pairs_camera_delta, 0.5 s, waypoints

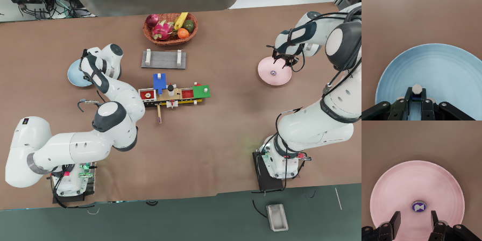R 564 -320 1213, 1 34 94, 81 56 -21, 48. L -559 -260 1259, -71 24 66, 1 -94 35, 13. Camera 1121, -1 -34 -94

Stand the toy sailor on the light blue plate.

R: position x=+0 y=+0 z=+0 rotation rx=+0.0 ry=+0.1 rz=+0.1 | L: position x=+3 y=-1 z=+9 rotation rx=+0.2 ry=+1.1 rz=-0.9 grip=-13
